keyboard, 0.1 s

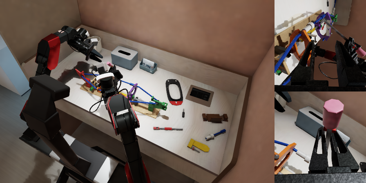R -121 644 747, 4 1 100, 91 -41 -3, 6. L -204 673 853, 85 40 -34, 35 -91 -20, 28. Camera 854, 0 74 67, 100 0 0

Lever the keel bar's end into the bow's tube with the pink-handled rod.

R> d4 s3 k1 j4 x6
